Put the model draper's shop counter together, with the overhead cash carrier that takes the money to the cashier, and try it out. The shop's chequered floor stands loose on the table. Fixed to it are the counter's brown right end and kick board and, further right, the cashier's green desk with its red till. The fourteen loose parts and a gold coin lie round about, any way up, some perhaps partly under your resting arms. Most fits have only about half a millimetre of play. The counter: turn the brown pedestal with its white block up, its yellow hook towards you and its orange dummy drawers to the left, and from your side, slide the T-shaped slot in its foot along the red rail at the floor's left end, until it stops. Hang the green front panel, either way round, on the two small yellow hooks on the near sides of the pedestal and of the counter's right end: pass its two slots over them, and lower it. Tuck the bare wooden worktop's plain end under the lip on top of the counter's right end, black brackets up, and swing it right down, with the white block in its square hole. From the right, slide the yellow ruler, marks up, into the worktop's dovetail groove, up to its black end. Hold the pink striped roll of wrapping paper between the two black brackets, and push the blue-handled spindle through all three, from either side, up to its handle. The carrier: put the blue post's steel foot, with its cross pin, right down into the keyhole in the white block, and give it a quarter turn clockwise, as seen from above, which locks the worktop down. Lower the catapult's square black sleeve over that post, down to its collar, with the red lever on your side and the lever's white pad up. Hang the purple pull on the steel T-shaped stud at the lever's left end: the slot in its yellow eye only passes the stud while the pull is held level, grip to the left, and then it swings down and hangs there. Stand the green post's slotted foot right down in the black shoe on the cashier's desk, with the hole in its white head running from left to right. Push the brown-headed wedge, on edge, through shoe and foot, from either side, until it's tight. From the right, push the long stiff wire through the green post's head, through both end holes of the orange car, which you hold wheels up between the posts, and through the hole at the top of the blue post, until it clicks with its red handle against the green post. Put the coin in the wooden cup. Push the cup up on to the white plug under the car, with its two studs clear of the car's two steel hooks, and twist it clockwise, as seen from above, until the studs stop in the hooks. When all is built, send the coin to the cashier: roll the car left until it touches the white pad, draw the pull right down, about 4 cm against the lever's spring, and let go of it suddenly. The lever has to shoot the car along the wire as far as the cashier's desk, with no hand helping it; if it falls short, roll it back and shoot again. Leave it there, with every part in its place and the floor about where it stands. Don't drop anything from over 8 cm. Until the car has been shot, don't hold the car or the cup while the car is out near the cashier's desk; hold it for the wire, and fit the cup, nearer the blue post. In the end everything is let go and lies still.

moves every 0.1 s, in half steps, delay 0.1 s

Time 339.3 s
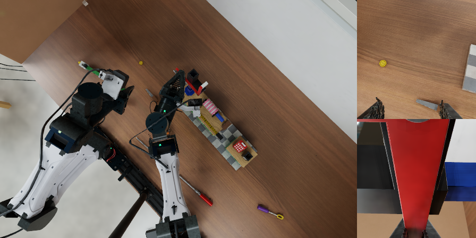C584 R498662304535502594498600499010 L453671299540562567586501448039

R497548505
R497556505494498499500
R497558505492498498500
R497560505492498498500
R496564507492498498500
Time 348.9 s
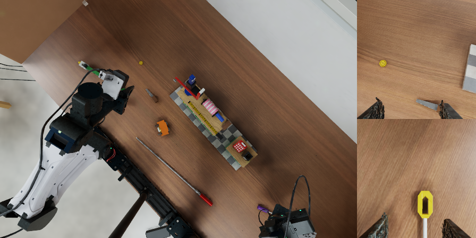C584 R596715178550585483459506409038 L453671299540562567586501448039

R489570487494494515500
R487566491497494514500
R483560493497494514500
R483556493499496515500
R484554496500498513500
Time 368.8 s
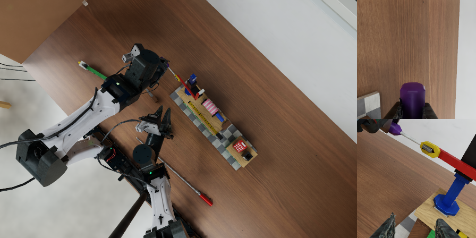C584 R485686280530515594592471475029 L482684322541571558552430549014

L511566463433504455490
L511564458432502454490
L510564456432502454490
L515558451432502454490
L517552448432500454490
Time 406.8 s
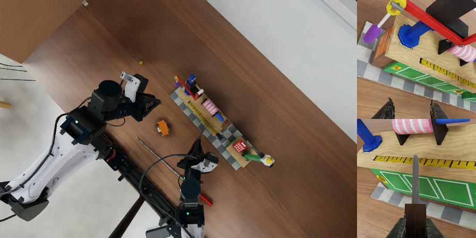C584 R517694244525541587583537458013 L473673290571558539569451447026

R610510373478558461490 L384478572564472562500
R602522373476556460490 L380472562559470564500
R597538384475550462490 L407496541539482555500
R590550396476546464490 L437526520518492546500
R570562438479530475490 L464534508505498532500
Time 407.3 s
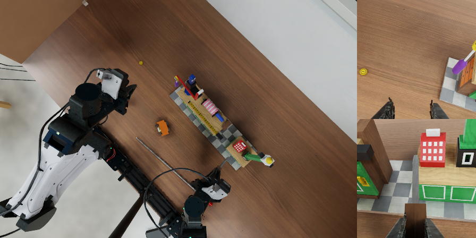C584 R533698224556544570573513433013 L456668298547558567585490448026

R550568475483514486490 L479526505500498521500
R545552506486508492490 L485524503498498512500
R544544519486506497490 L489524503497498510500
R527520517492502498490 L490522501495498509500
R513502514 L492522502496498507500
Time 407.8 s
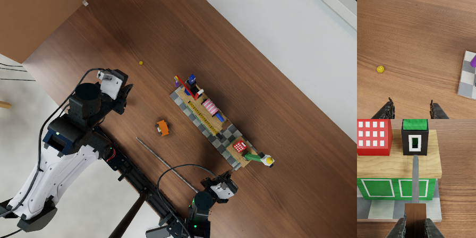C584 R544709221567546558565500424013 L453669299542559569585499448026

R504488514 L493522501496498507500
R504486514 L495520502495498504500
R505486512 L497518501
R505488512 L498514499
R502490508 L500510500
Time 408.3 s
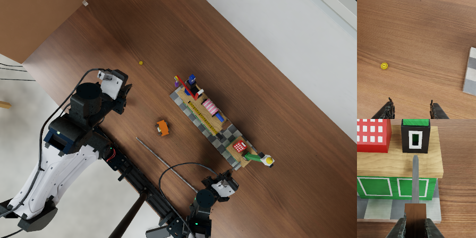C584 R544708222567545559566500425013 L452671299540561568586501449026

R503496504 L500504500
hold
hold
hold
hold
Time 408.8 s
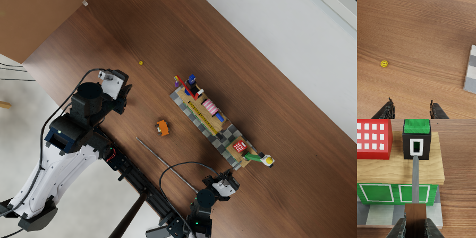C584 R545708222567545559566501425013 L452671299540562568586501449026

R504498505
R507498508
R509500509
R509502509
R508502507
R506502506
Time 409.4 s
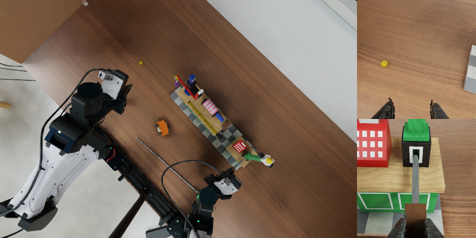C584 R547708224568545559565501424013 L452671299540562568586501449026

R503500504
hold
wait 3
R502502501
R504500505
R506500506
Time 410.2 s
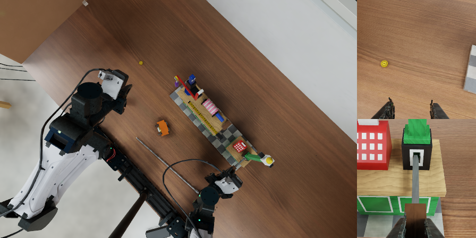C584 R547708225567545559566501424013 L452671299540562568586501449026

R508500507
R504500505
hold
hold
hold
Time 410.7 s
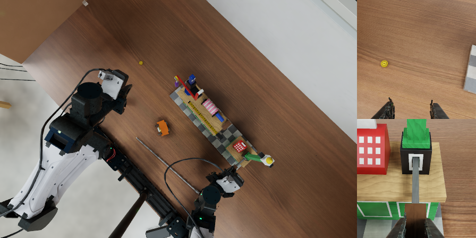C584 R548708225567545559565501424013 L452671299540562568586501449026

hold
R503500504502502501509
R503500506
R507498508
R509496512502500501500
R511496513
R511498513
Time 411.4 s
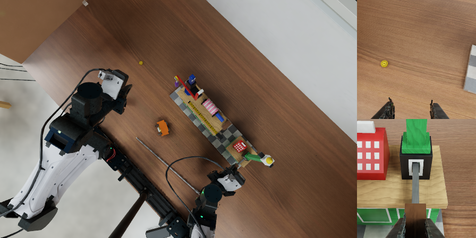C584 R550708227568545558565501424014 L452671299540562568586501449026

R508500511
R508500511
R509500512
R509500509
R508500511
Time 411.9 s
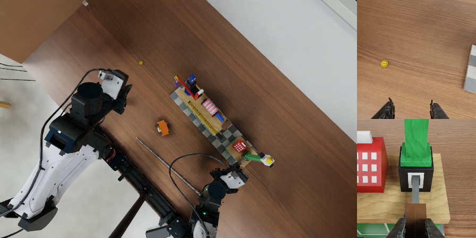C584 R552707229568545558565501424014 L452671299540562568586501449026

R508500511
R508500511
R508498511
R509498512
R508500511
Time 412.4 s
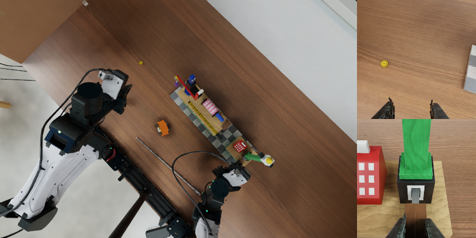C584 R554707231568545558565501424014 L452671299540562568586501449026

R510500510
R510500510
R500500500
R500500500
hold
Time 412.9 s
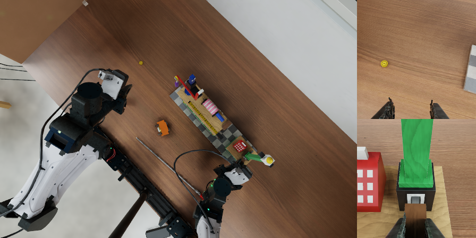C584 R556707232568545558565501424014 L452671299540562568586501449026

hold
hold
hold
R500500500
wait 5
R505500503
R510498507
R514498512
R516498513
R512500511
R509500509
R508500507
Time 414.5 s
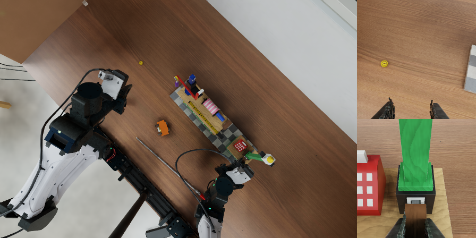C584 R557707233567545559565502424014 L452671299540562568586501449026

R508500507
R508500507
R508500507
R508500507
R508500507
R502500505501500498526 L524520486486510506540
R494500503500498500526 L549542472473520513540
R492502502500498500513 L572558455460532524537
R493502501 L581550446459540530518
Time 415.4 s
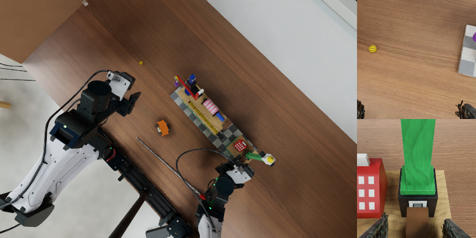C584 R557707233567545560566503425039 L456679295539573556582500443070

R485494478498504499500 L580540436461544534509
R476488455496510498500 L574536431464546537500
R461480445499510502500 L567538422468546542500
R450482441502510505500 L564536419471546541500
R459492453511518531500 L556544417475546543500
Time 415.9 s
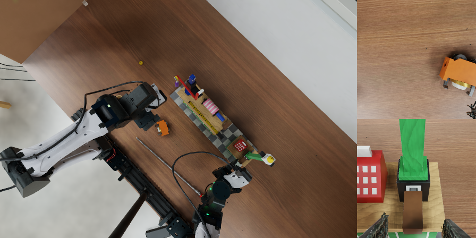C584 R551704228566548558565502424039 L470696277517598511556499417083

R473500465518528555500 L549552417478546545500
R478510470521540570500 L540550442488534530500
R474502481528546574500 L533546468494522515500
R471504473525552575500 L524520490501510503500
R469506465521558575500 L518506496501506498500
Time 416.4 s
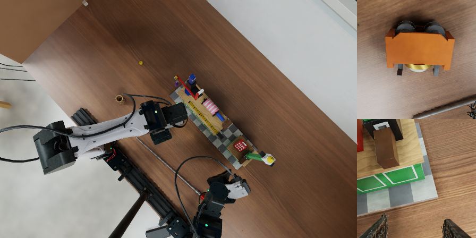C584 R545708217552574543540523411039 L476708266494600497538500407083

R465502460517562570500 L514498499502504496500
R463498459514566567500 L514496499502504496500
R460498456507570563500 L514496499502504496500
R458500452502574560500 L514496499502504496500
R456496451497576555500 L514496499502504496500
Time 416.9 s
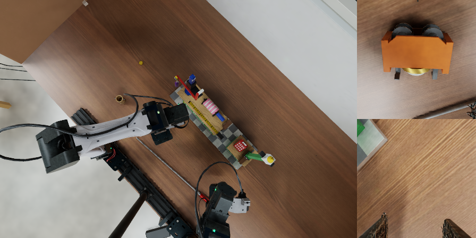C584 R536709205529593522489526404039 L476709265493600497537500407083

R454496450495578552500 L511496501
R457494454490578547500 L510494503
R457494457488576543500 L508494502
R461514463486558534500 L504496502
R462532466485540524500
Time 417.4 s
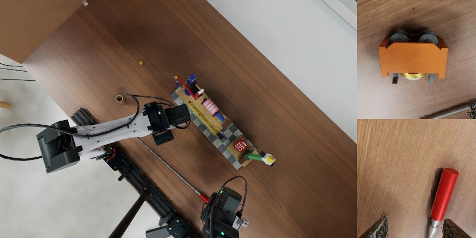C584 R529708195507600506444509417039 L478708265495600498536500407083

R473530474488524514500
R478526472488514509500
R486520476488506505500
R488518475489502503500
R490518476489500503500
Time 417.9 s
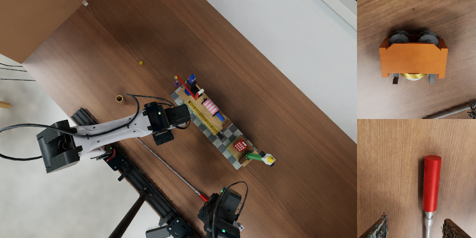C584 R526709194501600505433504426039 L478708265495600498535500407083

R490518476489500503500
R492514482492500502500
R497508489
R498504495
hold
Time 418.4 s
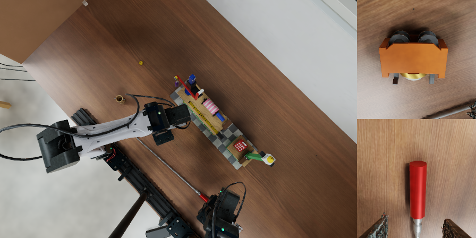C584 R525711192499600501432500426039 L478708265495600498535500407083

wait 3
R507524504502496496500 L502524501501500498500
R511542508503496495500 L504544502502500496500
R512544507503494495500 L496550500
R510536503502496496500 L477556492498500508500
R508532502 L477552492498500508500
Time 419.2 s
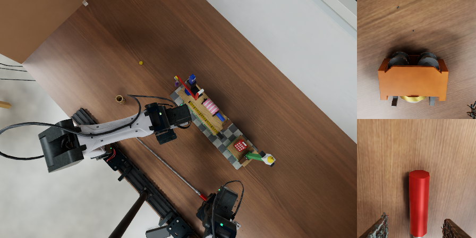C584 R525718192499600501433500426039 L481712267500600500535500407083

R506530501 L475548491498500508500
R506524501 L475542491498500508500
R508516502 L477534492498500508500
R508514502 L477530492498500508500
R506514501499498497500 L478532490498500508500
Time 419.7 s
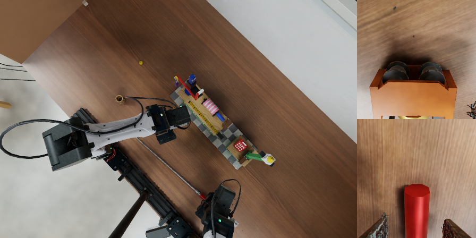C584 R525723191499600501433500426039 L480718267499600500535500407083

R505514498 L476532489498500508500
R505514498498500499500 L474532488497500510500
R506512501 L474528488497500510500
R507508504 L478524490496500507500
R507502504 L480520491497500505500
